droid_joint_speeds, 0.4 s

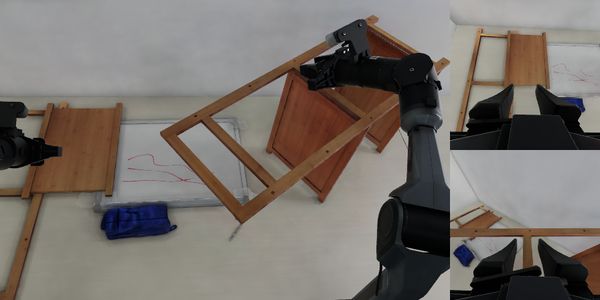R joints -14 97 -98 50 60 -63, 463 -263 371, 71 49 -51, 57 -82 1, 39. L joints 10 79 -58 -12 40 14, 353 333 214, 56 0 -83, -1 -100 0, 42. Camera -122 1 860, 59 -10 -80, -6 -99 8

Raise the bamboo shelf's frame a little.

[0.00, 0.01, -0.02, -0.01, 0.02, 0.00, 0.60, 0.00, 0.00, 0.00, 0.00, 0.00, 0.00, 0.58]
